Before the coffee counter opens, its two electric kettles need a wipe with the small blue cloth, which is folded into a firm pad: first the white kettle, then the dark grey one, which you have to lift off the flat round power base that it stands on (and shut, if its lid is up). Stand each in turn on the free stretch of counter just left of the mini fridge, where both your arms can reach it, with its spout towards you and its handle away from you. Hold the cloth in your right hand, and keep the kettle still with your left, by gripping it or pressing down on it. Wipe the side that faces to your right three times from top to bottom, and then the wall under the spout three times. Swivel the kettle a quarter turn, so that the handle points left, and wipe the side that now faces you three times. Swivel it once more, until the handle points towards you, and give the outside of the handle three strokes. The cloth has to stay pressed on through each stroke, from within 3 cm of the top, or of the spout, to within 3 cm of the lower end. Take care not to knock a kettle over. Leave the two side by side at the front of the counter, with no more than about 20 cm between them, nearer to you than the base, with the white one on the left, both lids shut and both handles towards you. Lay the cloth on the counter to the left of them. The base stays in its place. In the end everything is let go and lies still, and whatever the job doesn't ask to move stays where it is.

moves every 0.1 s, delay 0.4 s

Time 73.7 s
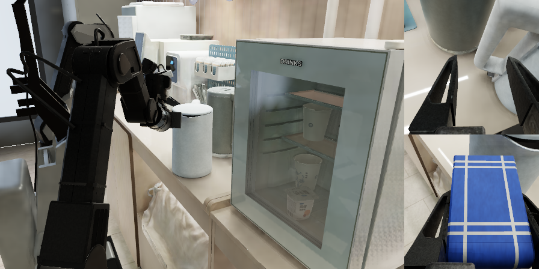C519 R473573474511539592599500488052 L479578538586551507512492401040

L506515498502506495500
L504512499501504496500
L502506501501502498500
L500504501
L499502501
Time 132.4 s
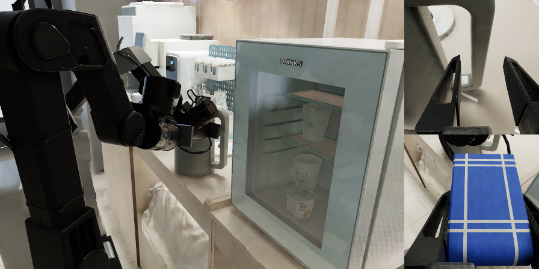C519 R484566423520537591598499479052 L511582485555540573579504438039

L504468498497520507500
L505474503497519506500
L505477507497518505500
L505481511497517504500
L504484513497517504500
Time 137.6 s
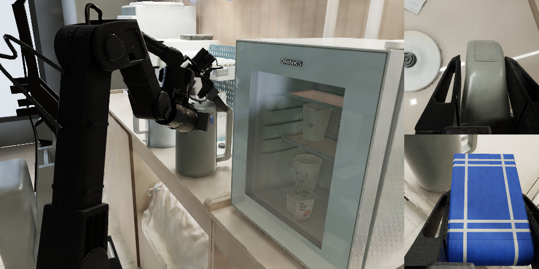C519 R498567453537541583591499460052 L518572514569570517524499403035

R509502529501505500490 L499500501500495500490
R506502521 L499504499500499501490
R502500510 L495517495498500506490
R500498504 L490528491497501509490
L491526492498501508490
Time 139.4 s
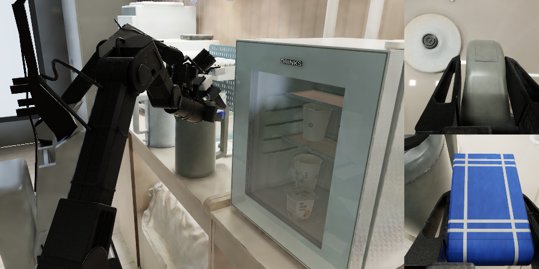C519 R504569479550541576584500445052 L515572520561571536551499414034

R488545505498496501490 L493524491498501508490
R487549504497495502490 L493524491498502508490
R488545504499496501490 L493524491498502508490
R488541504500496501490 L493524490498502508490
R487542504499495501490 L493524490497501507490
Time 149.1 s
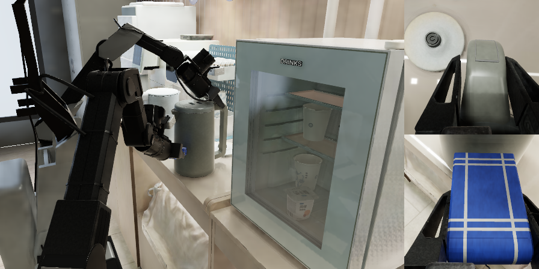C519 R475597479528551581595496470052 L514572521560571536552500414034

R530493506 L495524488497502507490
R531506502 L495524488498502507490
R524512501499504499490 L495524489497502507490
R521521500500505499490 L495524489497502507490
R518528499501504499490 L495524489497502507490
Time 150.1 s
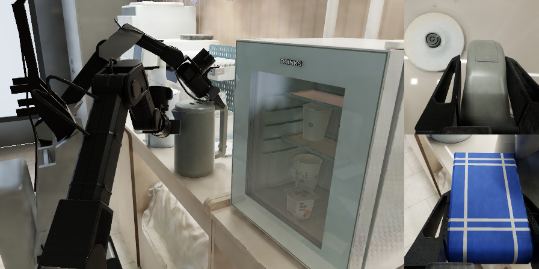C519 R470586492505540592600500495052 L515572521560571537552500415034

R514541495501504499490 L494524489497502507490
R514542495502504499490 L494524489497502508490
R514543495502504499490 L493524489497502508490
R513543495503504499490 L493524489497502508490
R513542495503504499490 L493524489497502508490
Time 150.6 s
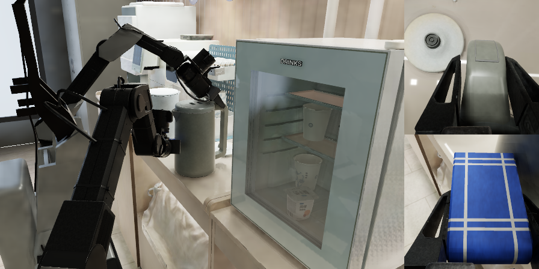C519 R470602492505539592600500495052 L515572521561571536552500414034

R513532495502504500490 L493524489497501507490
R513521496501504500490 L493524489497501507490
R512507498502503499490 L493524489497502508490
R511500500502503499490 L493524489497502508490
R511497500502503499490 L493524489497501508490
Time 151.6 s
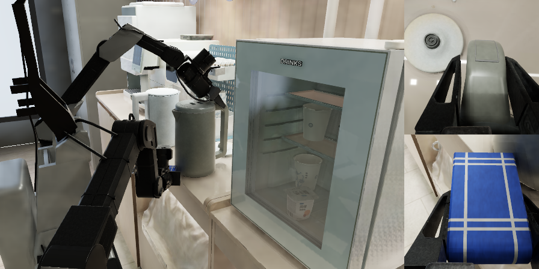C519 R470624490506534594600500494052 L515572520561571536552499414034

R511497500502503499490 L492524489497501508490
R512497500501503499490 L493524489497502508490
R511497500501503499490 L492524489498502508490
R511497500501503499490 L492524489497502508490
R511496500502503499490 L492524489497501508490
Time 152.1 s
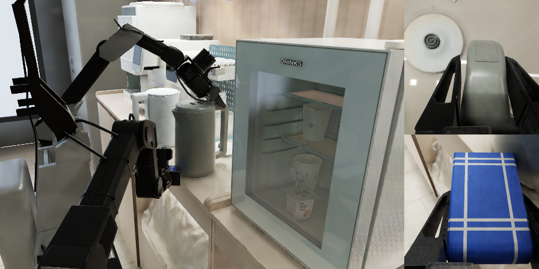C519 R470624490506534594600500494052 L515572520561571536552499414035

R511496500502503499490 L492525489498501508490
R511497500501503499490 L492524489497502508490
R511497500501503499490 L493524489497502508490
R511497500501503499490 L493524489497502508490
R511496500502503499490 L492524489497502508490
R511496500502503499490 L492524489498502508490
R511497500501503499490 L493524489498501508490
R511497500501503499490 L493524489497502508490
R511497500501503499490 L492524489497502508490
R511497500501503499490 L492524489497502508490
R511497500502503499490 L492525489498502508490
R511497500502503499490 L492524489498501508490
R497491500501503499490 L492524489497501508490
R482484499501503499490 L493524489497502508490
R484464499498501500490 L493524489497502508490
R490448499495499501490 L493524489498502508490
R499431500495500501490 L493524489498502508490
R503424501497500501490 L493524489498502507490
R504427502 L493524489498502507490
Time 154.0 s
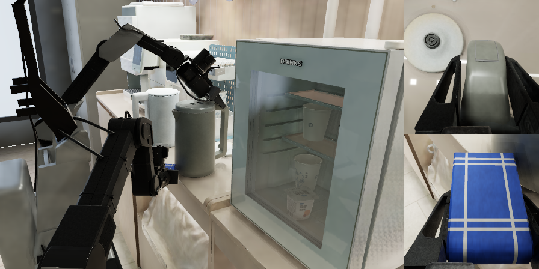C519 R468621490510535593599499490052 L515572520561571536552499415034

R505431502 L493524489497502508490
R505450501 L493525489497502508490
R505466501 L493524489497502508490
R519486502 L493524489497502508490
R532498503 L493525489497502508490
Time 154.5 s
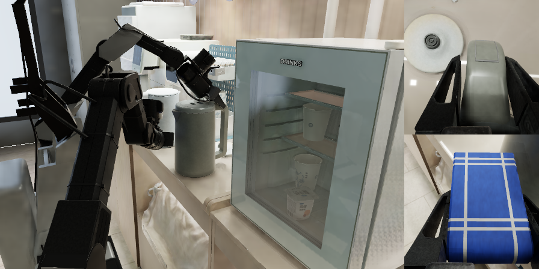C519 R466591490509542590600499490052 L515572520561570537552499415034

R529507502 L493524489497502508490
R523512500500504499490 L493524489498502508490
R520520499500505499490 L493524489498502508490
R518526499501504499490 L493524489497502508490
R516533498501504499490 L493524489497502508490
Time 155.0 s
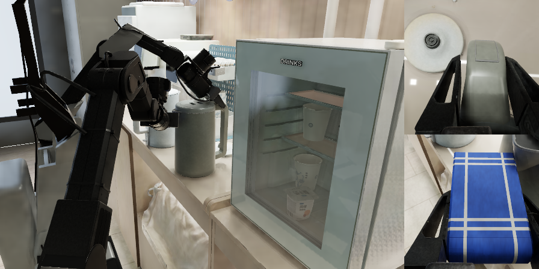C519 R469580491504541591600501495052 L515572520561571536552499415034

R515538496500504499490 L493524489498502508490
R515542495498504499490 L493524489498502508490
R515543495497504500490 L493524489498502508490
R515541496499505499490 L492525489498502508490
R515540496501505499490 L492524489497502508490
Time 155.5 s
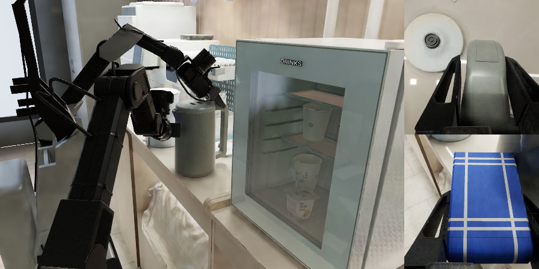C519 R470588492504539592600500495052 L515572520561571536552499415034

R515542495502504499490 L492524489497502508490
R515543494502504499490 L492524489497502508490
R515542494503505499490 L492524489497502508490
R515541494503505500490 L492524489497502508490
R515533494502504500490 L492524489497502508490
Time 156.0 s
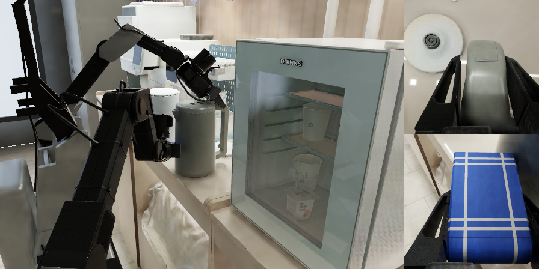C519 R470605492505538592600500495052 L515572520561571536552499415034

R515523495501504499490 L492524489497502508490
R500503497501504499490 L492524489498502508490
R485490498500504499490 L492524489497502508490
R485469498497502500490 L492524489497502508490
R488449499495499501490 L492524490497502508490
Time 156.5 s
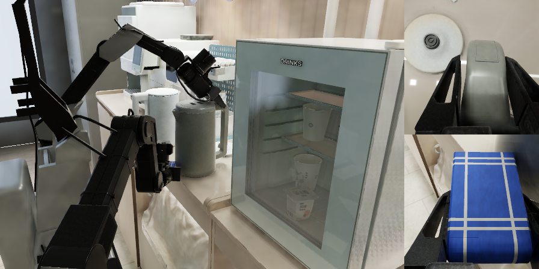C519 R470622491505534594600500495052 L515572520561571536552499415034

R496430501497500501490 L492524490497502508490
R501424501498500501490 L492525489497502508490
R503428501 L492525489497502508490
R505431502 L492524490497502508490
R505450502 L492524490497502508490
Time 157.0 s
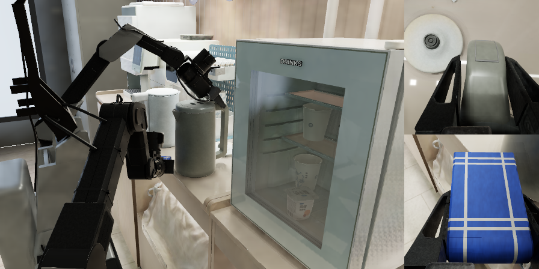C519 R466611489509540591600499491052 L515572520561570536552499415034

R505465502 L492524490498502508490
R519486502 L492524490498502508490
R534498503 L492524489497502508490
R530508502 L492524489497502508490
R523512501500504499490 L492525489497502508490
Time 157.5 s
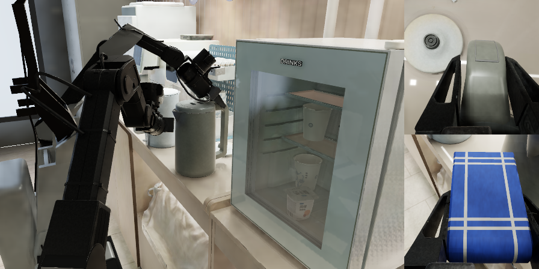C519 R466581490509540591599500490052 L515572520561570536552499415034

R520520499500504499490 L492524490497502508490
R517526498501504499490 L492524490497502508490
R516532497501504499490 L492524489497502508490
R515539496499504499490 L492524489497502508490
R515544495498504499490 L492524490497502508490
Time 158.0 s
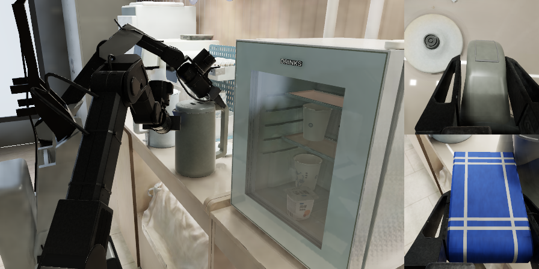C519 R470582492505542591600501495052 L515572520561570536552499415034

R516543495498505499490 L492524489498502508490
R515541496499505499490 L492525489497502508490
R515540496500504499490 L492524490497502508490
R515542495502504500490 L492524490497502508490
R515543494503505500490 L491525489497502508490
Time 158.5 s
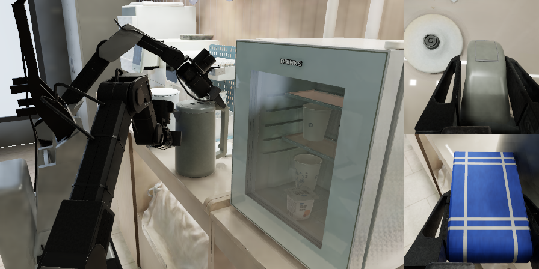C519 R470595492504540592600500495052 L515572520561570536552499415034

R515543494503505499490 L491525489497502508490
R515543494502505499490 L491524490497502508490
R515532494501504499490 L491525490497502509490
R515522495501504499490 L491525490497502509490
R500502497501504499490 L491525490497501509490
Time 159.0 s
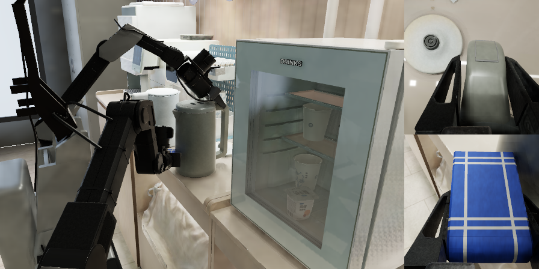C519 R470612492505535594600500495052 L516572520561570536552499414034

R485491498500504500490 L491525490497501508490
R487491498 L491524490498502508490
R492492500 L491524490498502508490
L491525490497501509490
L491525490497501509490
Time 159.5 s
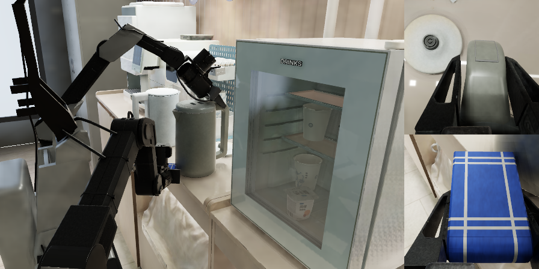C519 R470622490509534594600499491052 L516572520561570536552499414034

R502502499 L492524490498502508490
R502501500 L492525491498502508490
L492525491498502508490
L492524490498501508490
L492524490497501508490
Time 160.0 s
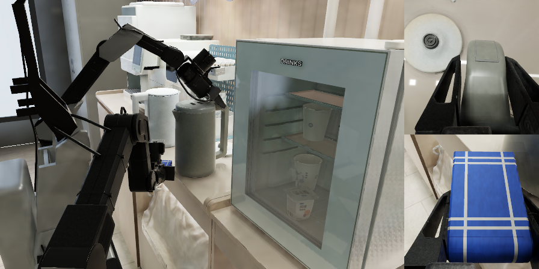C519 R466620490509534594600500491052 L515572520561571536552499414034

L492524490498502508490
R494495494 L497511494499501504490
R486489489 L501498498501501500490
R478473485 L500496500500496499490
R471456485502498500490 L498493502500491498490
R489443489502497500490 L494494505500485498490
R511440493500498500490 L490497507500481498490
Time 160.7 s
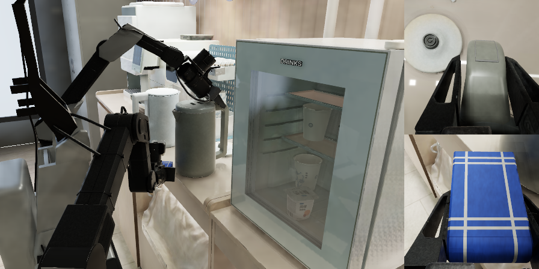C519 R467620489510536593599500489052 L515572520561570536552499414034

R523440491498501500490 L489497507500480499490
R523439489498502500490 L488497506500480499490
R517440485 L487497505500480499490
R516441482500501500490 L486498505500479499490
R515456485 L486498503500480499490
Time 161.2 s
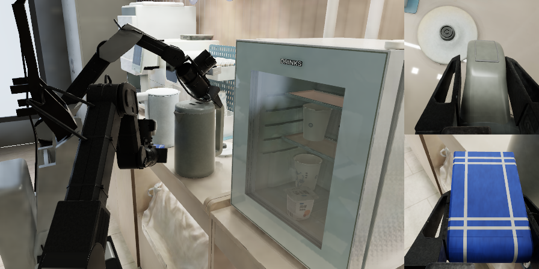C519 R463600482509537592600500491052 L511572524550571550571499430035

R514469490 L485499502500480500490
R507486496 L489499500500485500490
R502496499 L494498498501491499490
R499498501 L497501498501496500490
R498498501 L499504499500499502490
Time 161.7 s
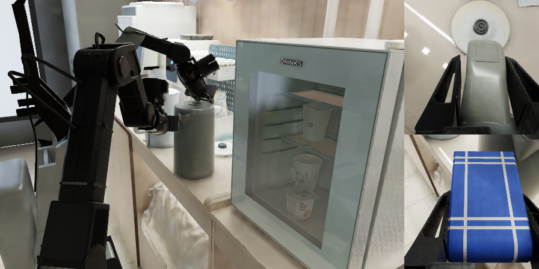C519 R472575475511539592599500488052 L502572528527571565593498463035

R498499501 L500502499500500501521
R498499500 L500502499500500501521
R498499500 L500502499500500501517
R498499501
R498498501
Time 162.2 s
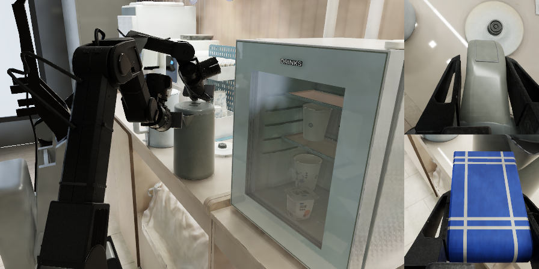C519 R474573475511539591599500488052 L499572528519571567597498475035

R498498501
R498499500
hold
R498499501
R498499501
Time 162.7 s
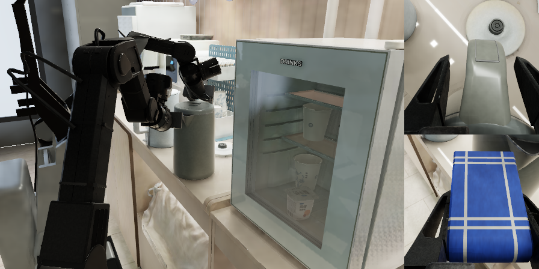C519 R474573475511539591599500488052 L499572528518572567597499475054

R498499500
R498499500
R498499501
R498499501
R498499501
R498499500
R498499500
R498499501
R498499501
R498499501
R498499501
R498498500
R498498500
R498499501
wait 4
L500494498502500499500
L499488497503500499500
L499480493505501498500
L499471492506500497500
L500474493502504497500
L502482497499509498500
L500488505496512499500
L498490510494513499500
L496490516494515498481
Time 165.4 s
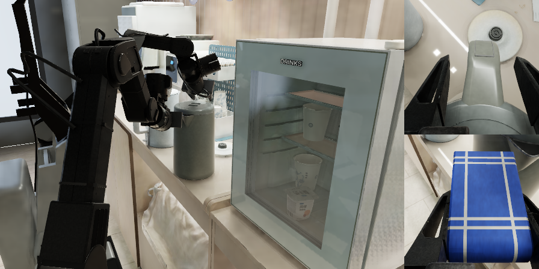C519 R473573475511539591599500488052 L499565525520566572596500473054

L495490518495517497481
L493492522495518496490
L492493523496519496500
L490497524497518495500
L489499523497518494500
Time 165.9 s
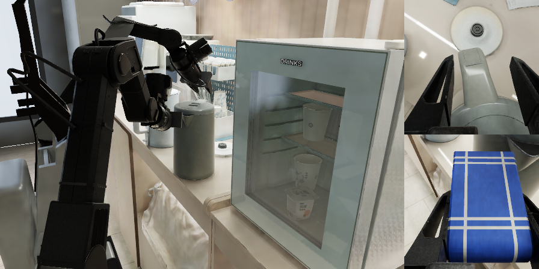C519 R473573475511539591599500488052 L500560527539571559586496448041

L486502520498518494500
L484503518499518494500
L481505513500518494500
L480506510501517493500
L480511505502518492500
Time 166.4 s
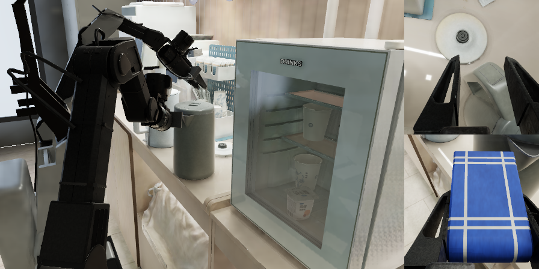C519 R473573475511539591599500488052 L498558536563570535560486421036

L481515502503518492500
L485522499503517492500
L490525496503516492500
L495529495503515492500
L499533494503514493500
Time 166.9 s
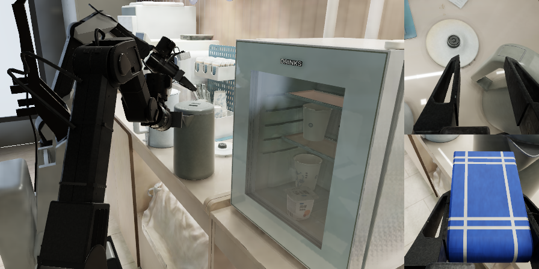C519 R473573475511539591599500488052 L490562539579560511525484405036

L502532494504513493500
L503530493504512492500
L505526494503511492500
L505524494503511492500
L504516496503508493500
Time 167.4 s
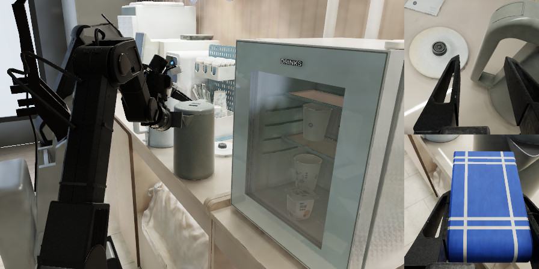C519 R473573475511539591599500488052 L488573536588547490494490401036

L503511498502505496500
L501504500501502498500
hold
hold
hold
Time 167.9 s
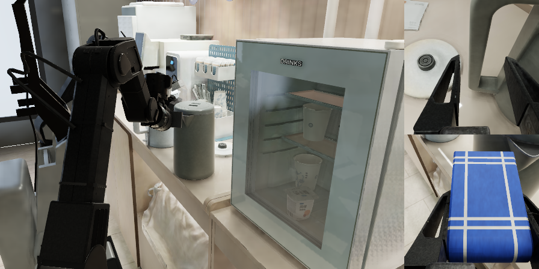C519 R473573475511539591599500488052 L491584532590536476475499403036

hold
R492499504 L506501501500502499500
R484498508500498500490 L512502501
R478493515499497500490 L516506499
R480490519498498500490 L516507495
R489490519499500500490 L519508493
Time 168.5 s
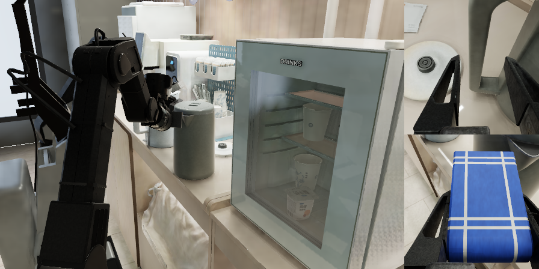C519 R473573475511539591599500488052 L492584532591535475474500404036

R497493515499502500490 L521508492
R501499508 L520508492
R500500503 L517507493
L512504496
L508502497
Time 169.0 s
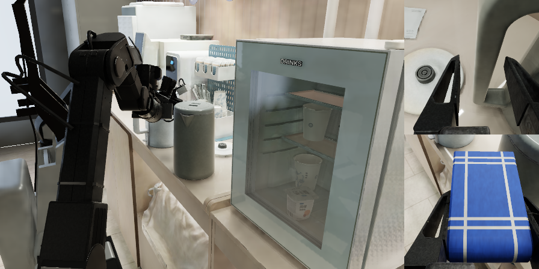C519 R466569482508541591600499491052 L499587532591534475473500404036

L505501498
L502501498
L501501499500501500464
L501501499500501500464
L501501500500500501478
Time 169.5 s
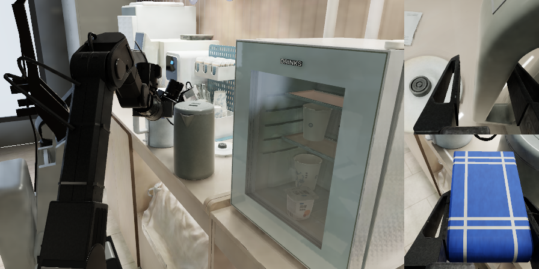C519 R466569483509542590600499490052 L505589530590534474472500404036

L501501501500499501482
L501500501500499500482
L501500501500499500482
L499497503501496499490
L497494506501492498490
